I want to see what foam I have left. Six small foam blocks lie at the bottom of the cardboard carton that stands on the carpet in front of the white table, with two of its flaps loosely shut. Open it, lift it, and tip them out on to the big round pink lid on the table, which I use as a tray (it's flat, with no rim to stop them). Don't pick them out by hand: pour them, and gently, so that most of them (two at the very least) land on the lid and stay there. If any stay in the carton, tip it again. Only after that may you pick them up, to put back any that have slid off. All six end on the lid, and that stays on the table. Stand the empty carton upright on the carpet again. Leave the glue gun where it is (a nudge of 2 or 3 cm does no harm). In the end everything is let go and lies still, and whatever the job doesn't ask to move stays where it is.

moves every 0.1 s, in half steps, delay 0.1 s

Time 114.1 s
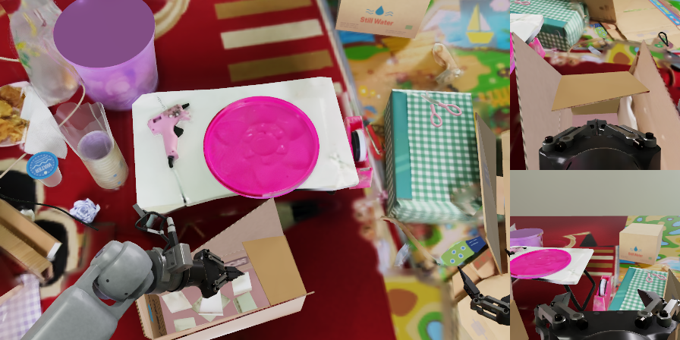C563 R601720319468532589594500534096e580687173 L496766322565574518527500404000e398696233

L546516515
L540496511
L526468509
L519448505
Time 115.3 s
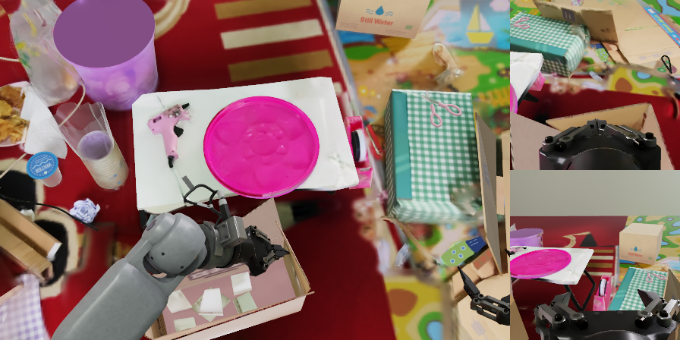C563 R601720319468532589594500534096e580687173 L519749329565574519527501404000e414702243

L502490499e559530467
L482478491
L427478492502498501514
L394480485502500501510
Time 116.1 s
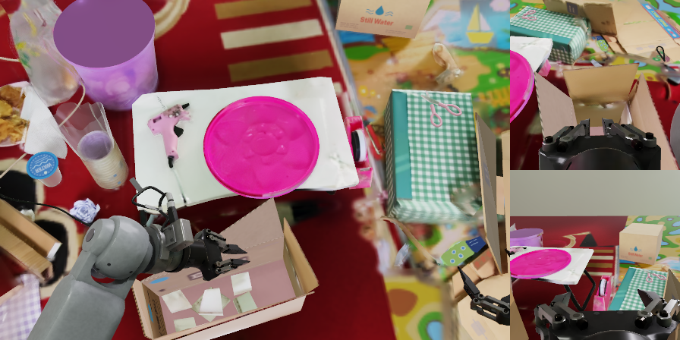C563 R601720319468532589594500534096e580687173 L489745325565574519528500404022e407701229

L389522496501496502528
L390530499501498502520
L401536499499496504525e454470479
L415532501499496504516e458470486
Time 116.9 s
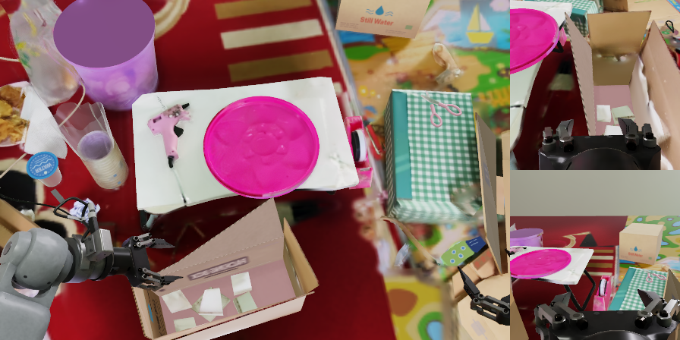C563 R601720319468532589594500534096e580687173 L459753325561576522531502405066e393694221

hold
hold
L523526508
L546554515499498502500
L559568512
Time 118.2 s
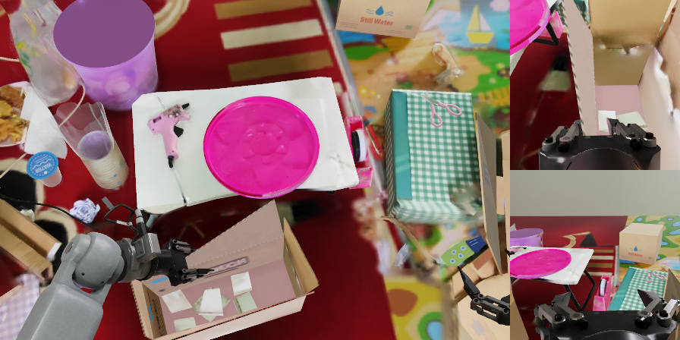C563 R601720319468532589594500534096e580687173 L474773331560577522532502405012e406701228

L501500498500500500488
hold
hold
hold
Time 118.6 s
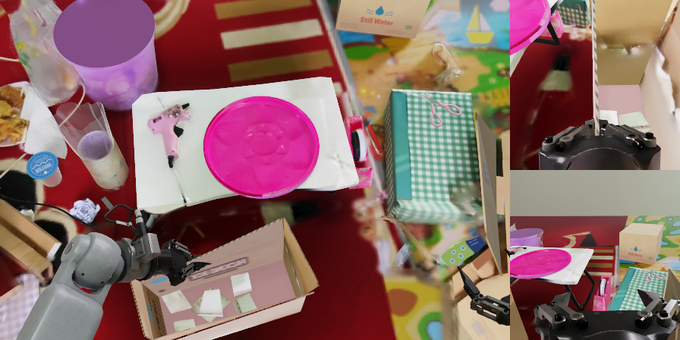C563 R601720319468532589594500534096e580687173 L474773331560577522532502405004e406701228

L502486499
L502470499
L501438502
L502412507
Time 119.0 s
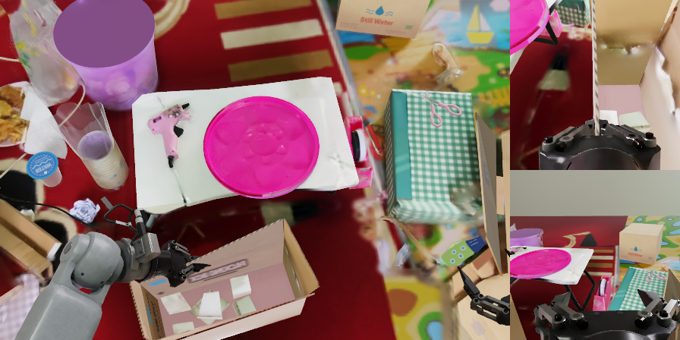C563 R601720319468532589594500534096e580687173 L474769329560578521532500405004e405701228

L506434510
L507468510
L503492503
L503494503
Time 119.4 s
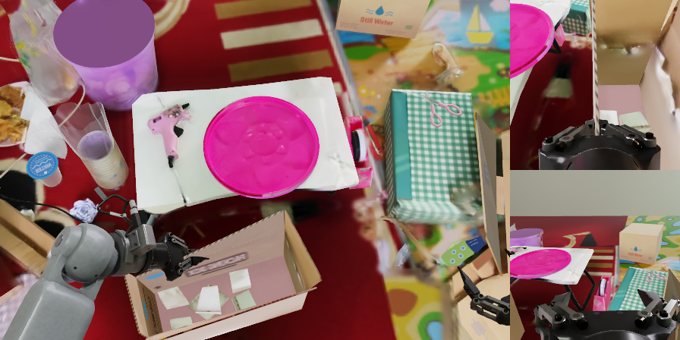C563 R601720319468532589594500534096e580687173 L474762330560577521532501405004e403700228

L503494503
L503494503
L501494504
L501496504
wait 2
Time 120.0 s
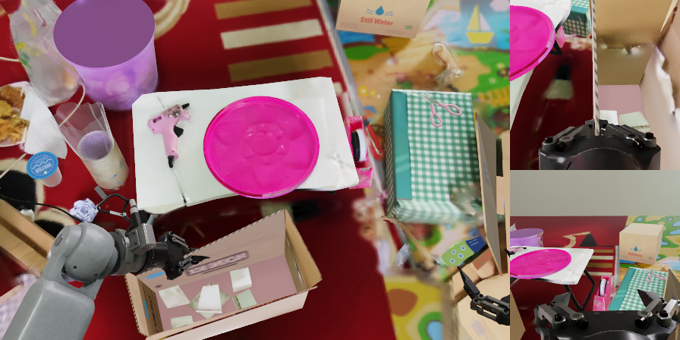C563 R601720319468532589594500534096e580687173 L475761331560577522532502405004e402699228

hold
L496450493504500501497
L491400487508500502497
L491370487514500502497
L493372488516498502497
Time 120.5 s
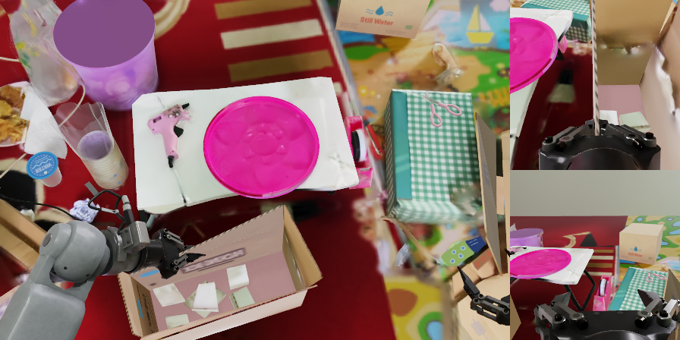C563 R601720319468532589594500534096e580687173 L473745329559576526533506406004e398697226

L500376485517498505497
L503374490523500508497
L507376496528500510497
L508380500530498510497
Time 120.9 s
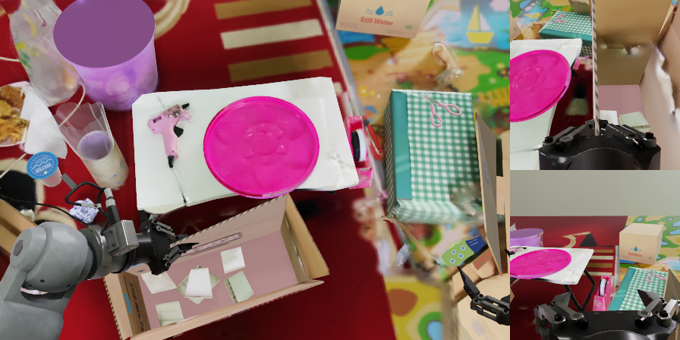C563 R601720319468532589594500534096e580687173 L473721327555575537534521408004e395695223

L514396516532498511497
L523406529533496507497
L517434552536496512497
L520452570538496513497
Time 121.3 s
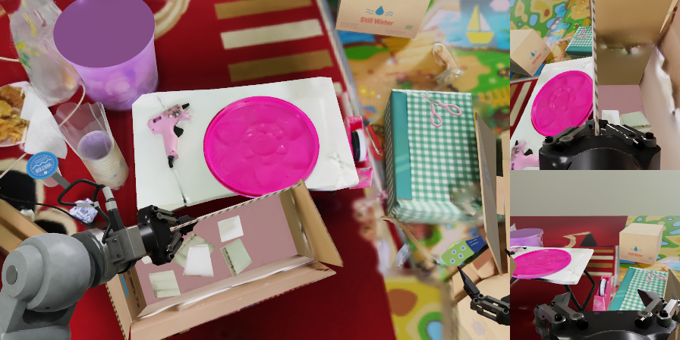C563 R601720319468532589594500534096e580687173 L475703334548568556533545417004e403700225

L522474585537496515497
L525486590536496514497
L524494594536496514497e571532513
L523496598537496515497e580534510
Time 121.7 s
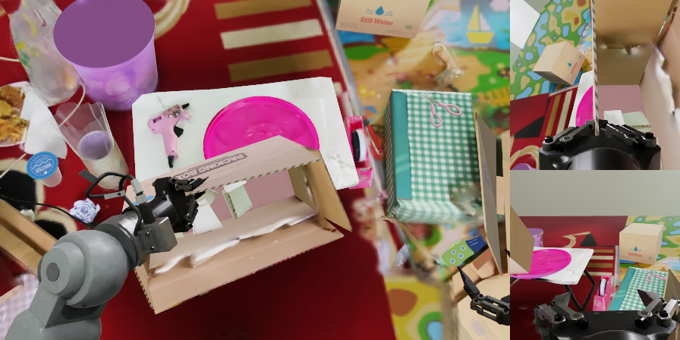C563 R601720319468532589594500534096e580687173 L479698352539554574528569434004e410703230

L523502596536496514497
L519508597535496516497
L521512597534498518497
L521518595534498518497
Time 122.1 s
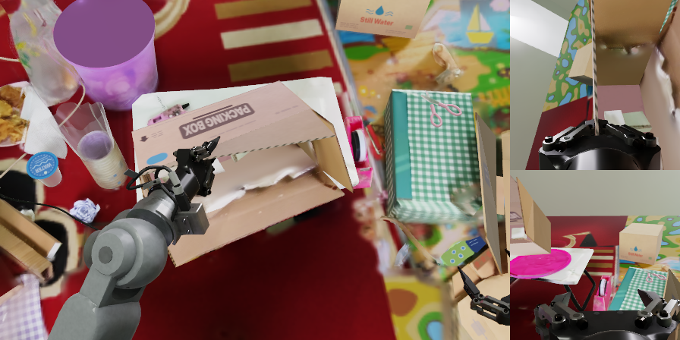C563 R601720319468532589594500534096e580687173 L484697372533536587521587455004e420707233

L521524595536498518497
L522530593536498520497
L522532593533498522497e512490555
L521532595534498520497e510484567
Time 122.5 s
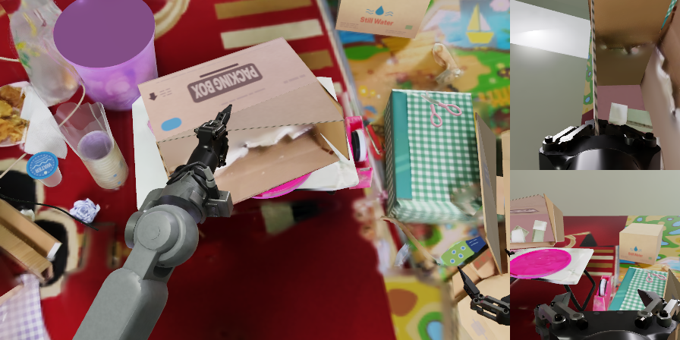C563 R601720319468532589594500534096e580687173 L489701391528516594510597480004e426706241

L519528590534498520497
L516532583530498521497
L516528571524498517497
L512522561523498515497e517474565
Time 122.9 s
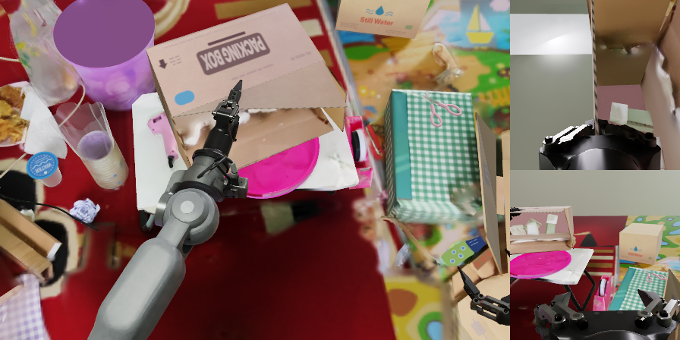C563 R601720319468532589594500534096e580687173 L493704408526498596498600502003e430703254

L509516548518498511497e509472558
L505514541515498513497
L505508528512500510497
L505504518509500507497
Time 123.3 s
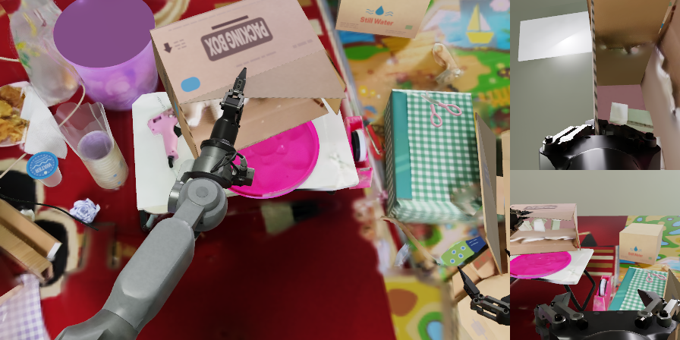C563 R601720319468532589594500534096e580687173 L494707416526490596492599512003e433699263

L502498509505500504497
L503494503e492492512
L504490501e491492510
L502490501
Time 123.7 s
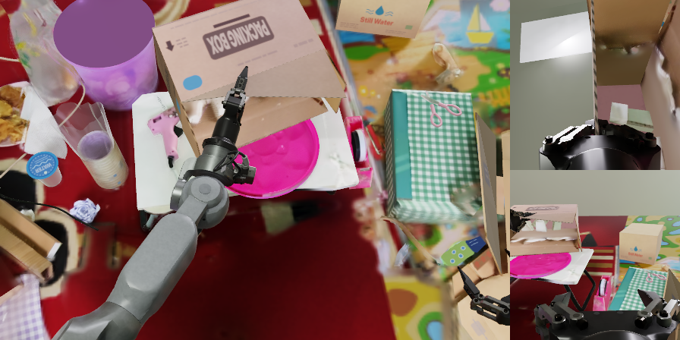C563 R601720319468532589594500534096e580687173 L495708417526490596491599513003e434698265

L499492502
L498492501
L500492500
L500494500
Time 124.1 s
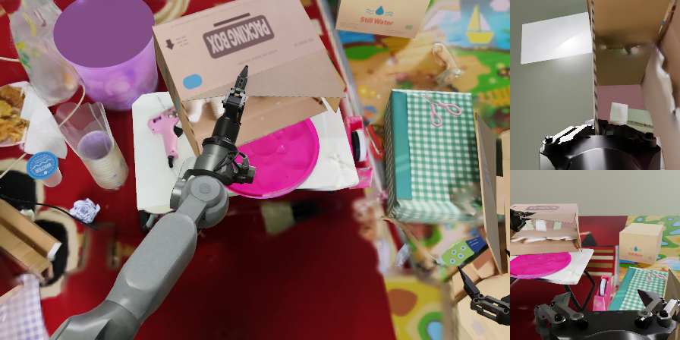C563 R601720319468532589594500534096e580687173 L494708417526489596490599514004e434698265

L500496500
L500498500
hold
hold
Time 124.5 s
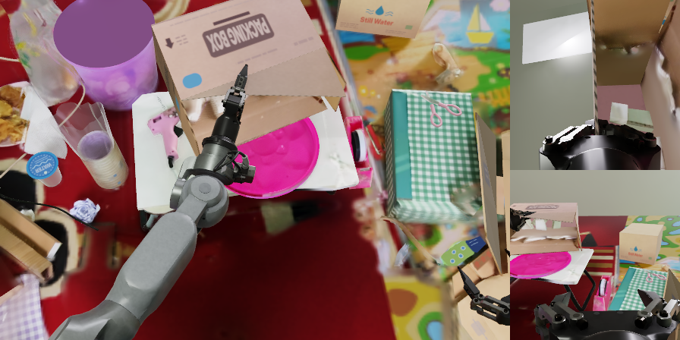C563 R601720319468532589594500534096e580687173 L494707417526488596490598515004e434698266

hold
L496508501509500505497
L489516501519500507497
L491524502516500509497
L495526503512500510497e508486523
L500512500510500507497e504486522
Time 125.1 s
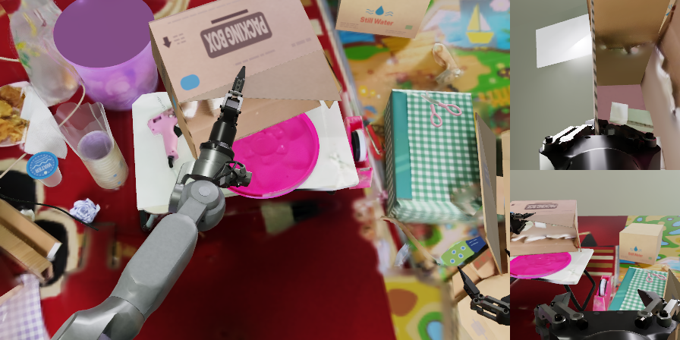C563 R601720319468532589594500534096e580687173 L493709417528477593485595527003e436697268

L502506499510500507497
L504504493509500505497
L504504493507500504497
L502502492507500504497
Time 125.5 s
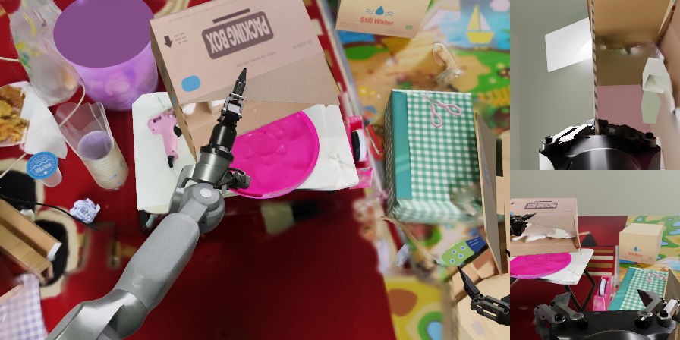C563 R601720319468532589594500534096e580687173 L494709416529472591482592534004e437695271

L504502493507500504497
L504500493507500504497e497490512
L504500493505500504497e494490513
L504502493507500506497
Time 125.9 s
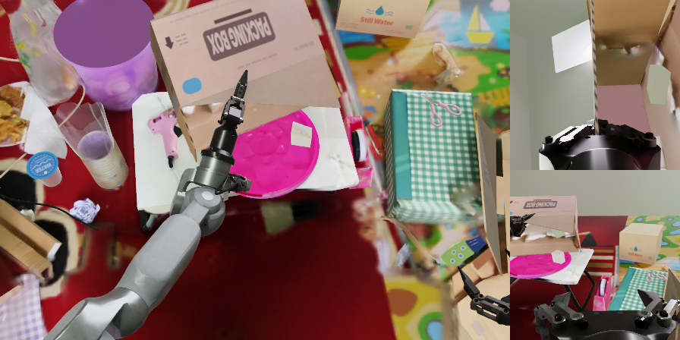C563 R601720319468532589594500534096e580687173 L495708414530468590480590539004e438694272

L500504494505500504497
L502504494505500504497
L504500493507500504497
L506502493507498504497
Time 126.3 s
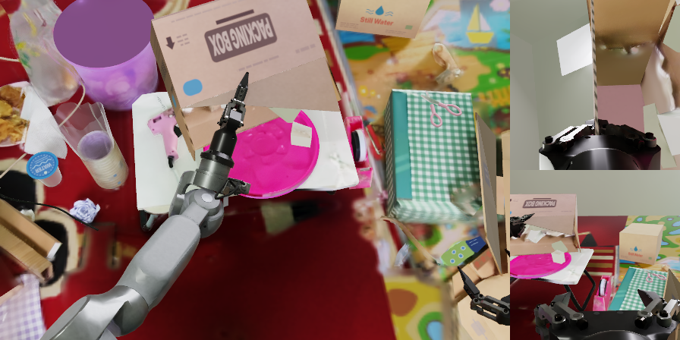C563 R601720319468532589594500534096e580687173 L495708412532464588477587544004e438694272

L504504495505498504497
L502504494505500504497
L502502494505500504497e503492511
L502504494505500504497
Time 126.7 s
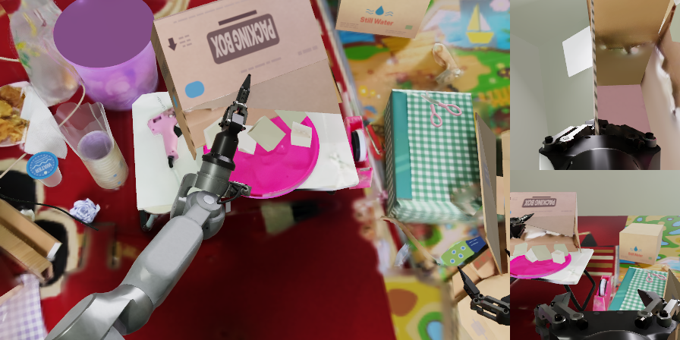C563 R601720319468532589594500534096e580687173 L496708411532461586476584548003e440693273

L504504495505500504497
L501506498503498503497
L501504496504500501497
hold
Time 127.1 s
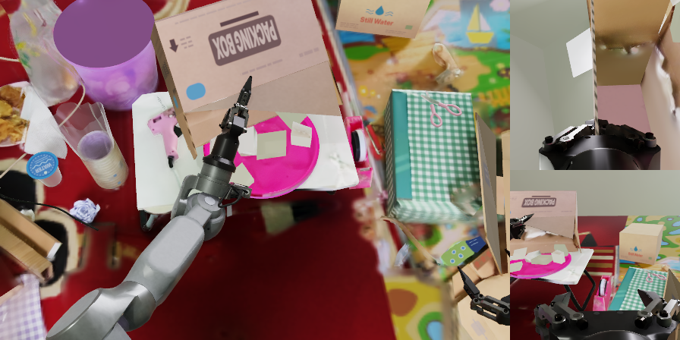C563 R601720319468532589594500534096e580687173 L497707410534458584474582552003e442692275

L498504501
L497504503
hold
hold
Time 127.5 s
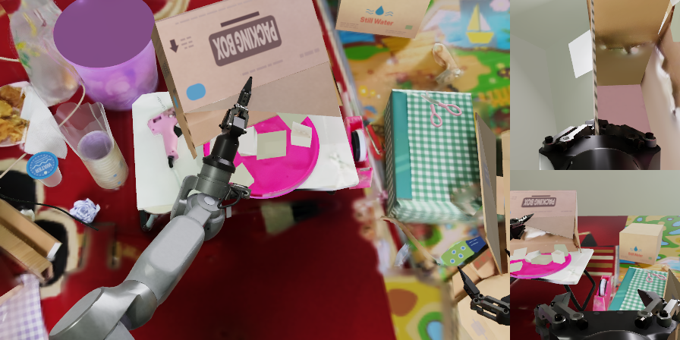C563 R601720319468532589594500534096e580687173 L497708410534458584474582551003e443692275

hold
hold
L492498514498498499497
L485496531496498499497
L474494549492498498497
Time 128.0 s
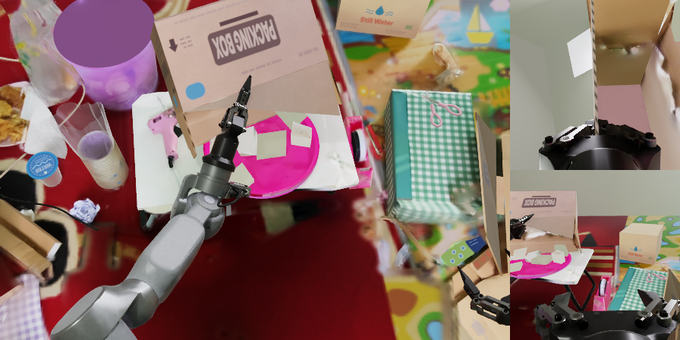C563 R601720319468532589594500534096e580687173 L496708413533459585475583550003e443690277

L467494559490498497497
L464482561487498494497
L472468557485498494497
L481444540478500490497
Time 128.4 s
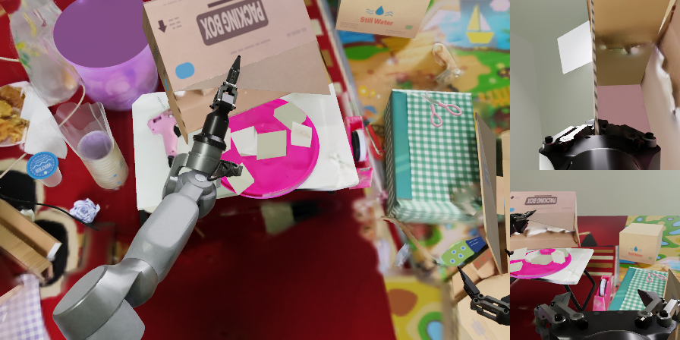C563 R601720319468532589594500534096e580687173 L489705425530466589477588541003e440685281

L487424525475502485497e391490490
L504418493473506478497e391488482
L526430472469510477497
L528448443468510474497
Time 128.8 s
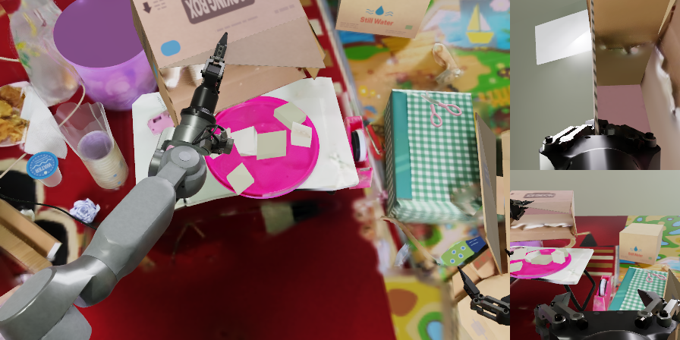C563 R601720319468532589594500534096e580687173 L486695427527485595490598519003e422684278

L519458431468510474497
L509466409466510474497
L502460397465510476497
L495456384467510476497
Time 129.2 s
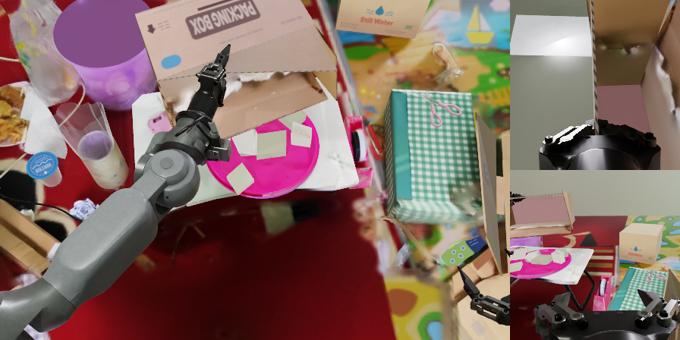C563 R601720319468532589594500534096e580687173 L486691411531506595508599491003e406684268

L493450376467510476497
L490454371465512478497
L490454371467512478497e443494430
L485460373466510480497e453496431
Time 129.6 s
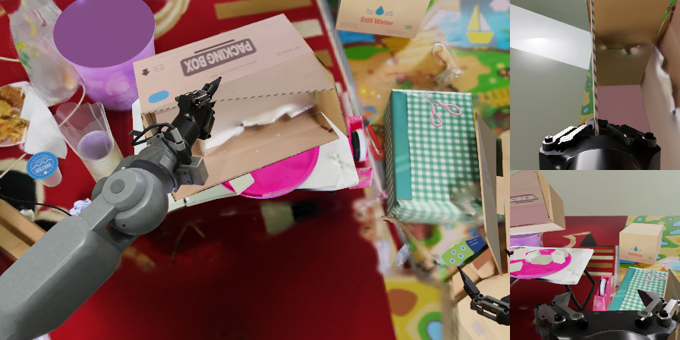C563 R601720319468532589594500534096e580687173 L482684386539526588522591464003e391681255

L485468373464510480497
L482480379463508484497
L481494381462508487497
L483510381460508489497
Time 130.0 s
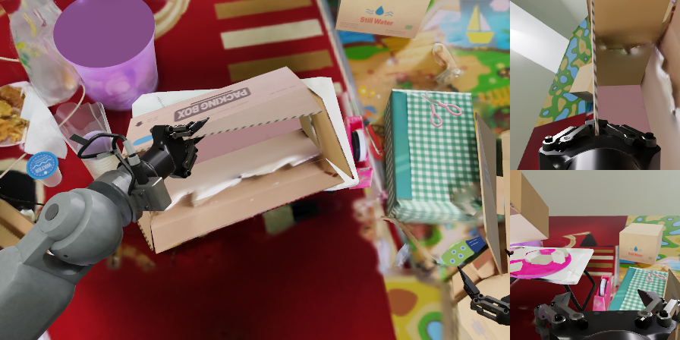C563 R601720319468532589594500534096e580687173 L479683361549544575530572438003e382677243

L480516384460508489497e469480446
L481526389459508491497e473482447
L479532395459506491497
L480548414462506494497
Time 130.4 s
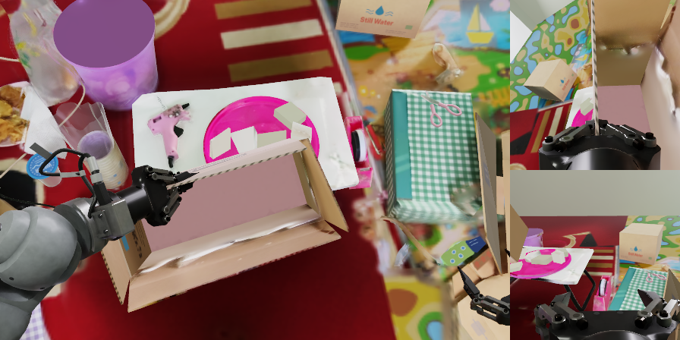C563 R601720319468532589594500534096e580687173 L475688338556560556531548418003e376673233

L483566427464504494497
L486594455466502495497
L488612476469500498497
L492628492471498498497e507512504
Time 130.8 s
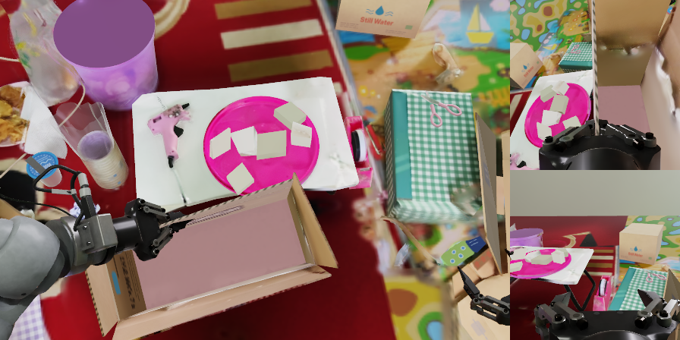C563 R601720319468532589594500534096e580687173 L473705328559570541531527409003e374672228

L495632495473500499497e514518510
L494634498475500499497
L496632499478498498497
L502630501482500499497
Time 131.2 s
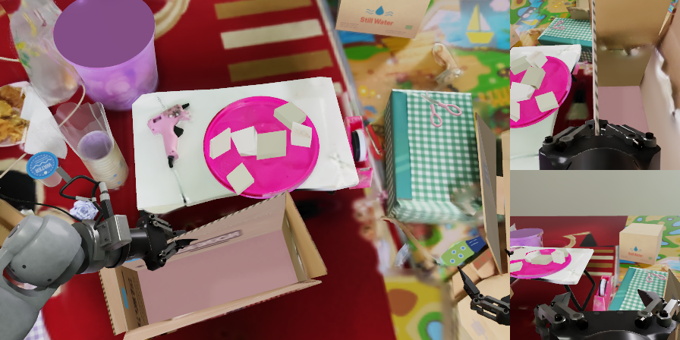C563 R601720319468532589594500534096e580687173 L472730328560575530532513406003e378677231

L504628501484500500497
L505622504486500498497
L505620505490500499497
L505614505492500500497
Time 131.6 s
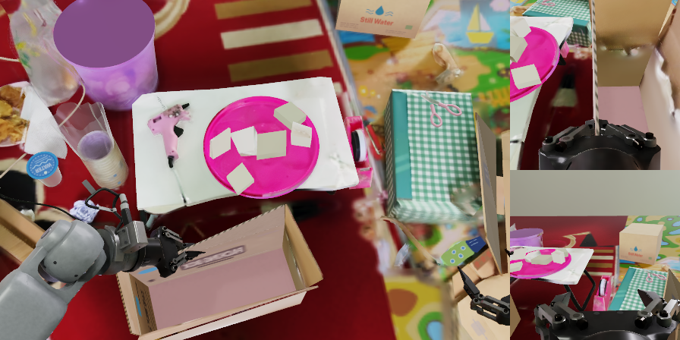C563 R601720319468532589594500534096e580687173 L474754330560576524531506405003e385684234

L505608504492500500497
L500582500494500498497
L497558495
L498536493
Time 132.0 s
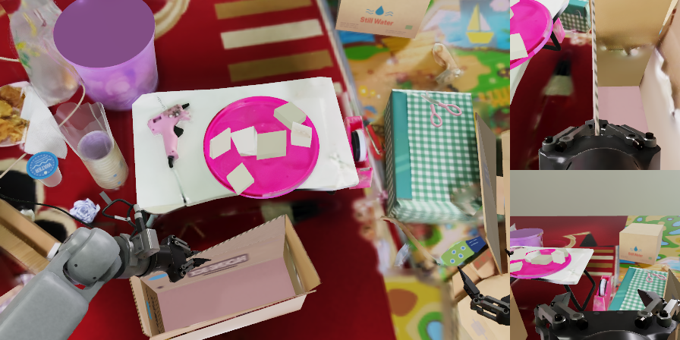C563 R601720319468532589594500534096e580687173 L474770332560577523532503405003e390689236

L503526490
L502514492
L500510492
L500506492
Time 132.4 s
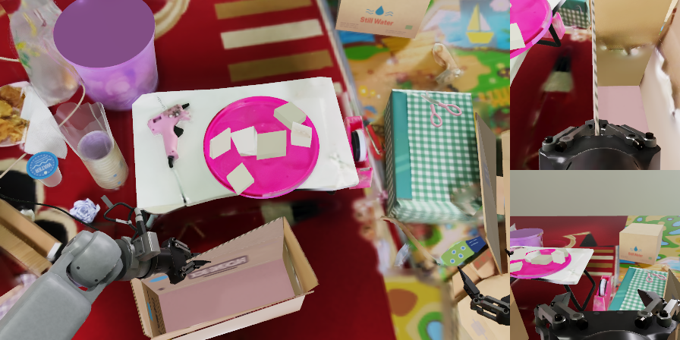C563 R601720319468532589594500534096e580687173 L474773332560577522532503405003e391690236

L500506492
L502506492
L502506492
L502504492
L502504492
L502504492
L502504492
L500504494
L500504494
L499504496
L499504496
L499504496
L499504496
L499504496
L499504496
L499504496
L499504496
L499502496498500501535
L499502496498500501535
L492490500500500500540
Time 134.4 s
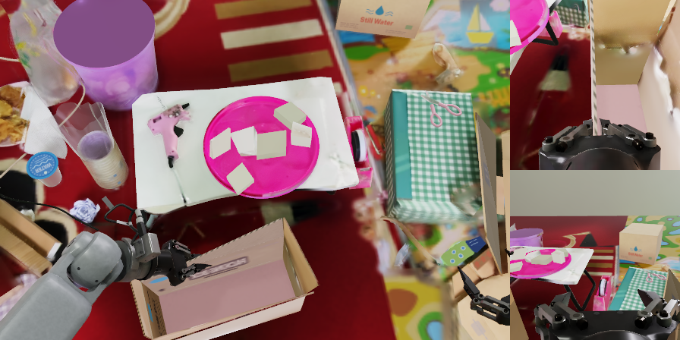C563 R601720319468532589594500534096e580687173 L475774330560577520531501405028e391689236

L482478503502500501525
L455444496502498501516
L435412488502498501508
L424396489504500501506
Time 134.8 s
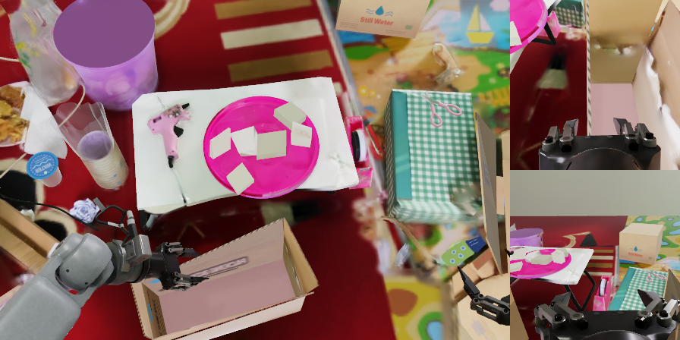C563 R601720319468532589594500534096e580687173 L467765327560577520531500405054e385684232

L433394488
L441392490
L444388491
L469426500
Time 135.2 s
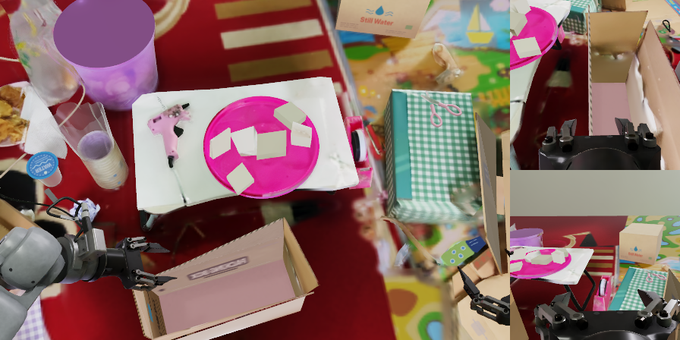C563 R601720319468532589594500534096e580687173 L455745323561577520531500405057e375674227

L488472505
L501494502
L498494506
L498492506
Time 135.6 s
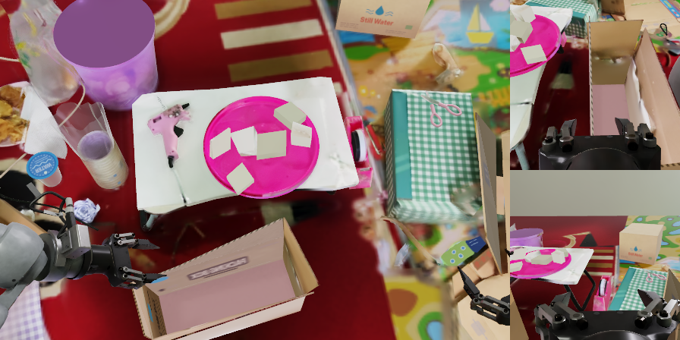C563 R601720319468532589594500534096e580687173 L453742322561577520531501405057e373670225

L498492506
L498494506
L496496505
L499498504
hold
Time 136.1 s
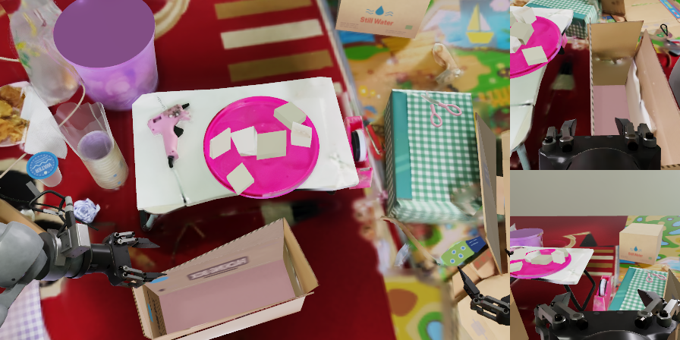C563 R601720319468532589594500534096e580687173 L453742323561577521531501405057e373670225

hold
hold
hold
hold
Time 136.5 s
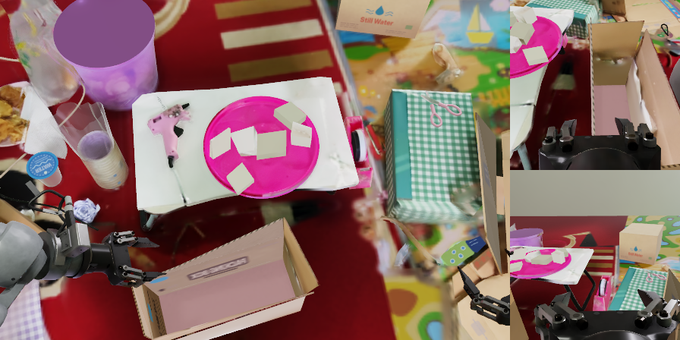C563 R601720319468532589594500534096e580687173 L453742323560577521531502405057e373670225

hold
hold
hold
hold
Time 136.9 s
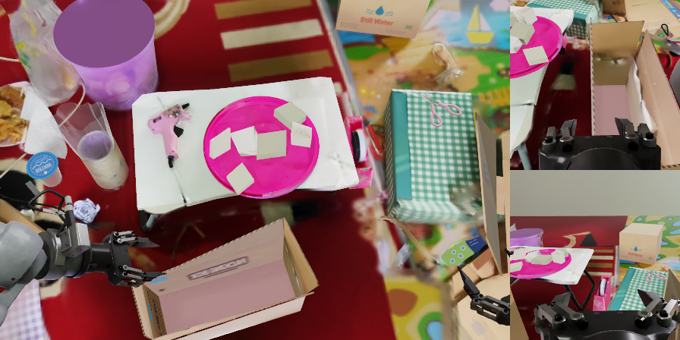C563 R601720319468532589594500534096e580687173 L453741323560577521531502405057e373670225

hold
hold
hold
hold
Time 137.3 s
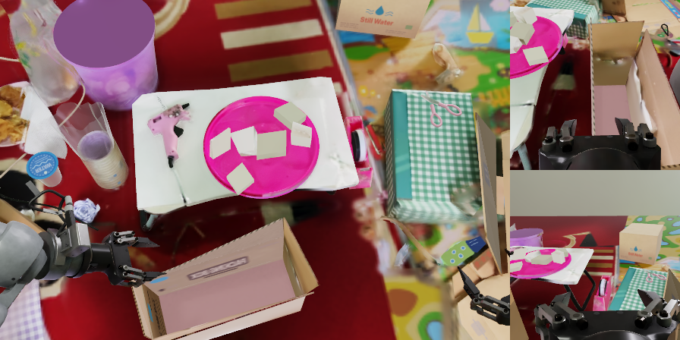C563 R601720319468532589594500534096e580687173 L453741323560577521531502405057e373670225

done
